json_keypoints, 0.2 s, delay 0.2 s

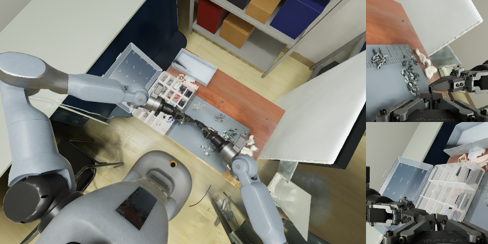R 443 12 153, 21 91 -36, 46 -42 -78, 4. L 436 25 147, 22 -91 -36, -45 -42 78, 3. Camera 297 -17 896, 14 11 -98, 58 -82 -1
{"right": {"points": [417.2, -96.6, 197.0, 437.2, 17.3, 162.7, 448.0, 7.3, 144.2]}, "left": {"points": [409.7, 133.7, 190.3, 430.2, 19.9, 156.1, 440.9, 29.8, 137.7]}}

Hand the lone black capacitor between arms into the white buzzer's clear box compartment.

{"right": {"points": [417.4, -96.8, 197.1, 435.2, 19.1, 166.7, 450.6, 4.9, 140.1]}, "left": {"points": [409.6, 133.7, 190.3, 431.0, 20.7, 154.7, 440.1, 29.1, 139.0]}}
